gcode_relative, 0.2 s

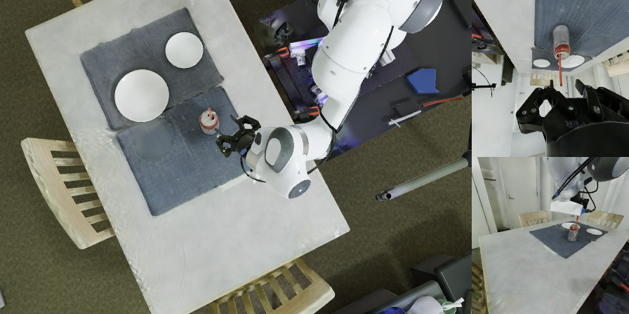R 465 79 244, 22 -79 -58, 96 27 0, 58. Camera 558 320 1410, -7 -12 -99, -90 44 1

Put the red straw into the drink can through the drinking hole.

G91 G1 X0.0 Y-0.3 Z-0.2 A0.0 B0.0 C0.0 S57.3
